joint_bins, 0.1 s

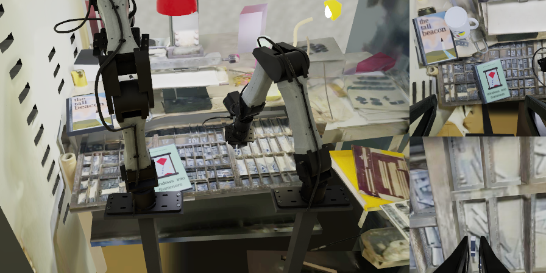R joints 26 126 57 -1 6 27, 371 -70 -95, 36 6 -93, -2 -100 -8, 14. L joints 13 76 98 -84 6 12, 270 275 315, 48 0 -88, 0 -100 0, 98. Camera -675 101 756, 79 -4 -61, -5 -100 0

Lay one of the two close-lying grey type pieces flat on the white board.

128 129 127 130 128 128 38 128 128 128 128 128 128 255
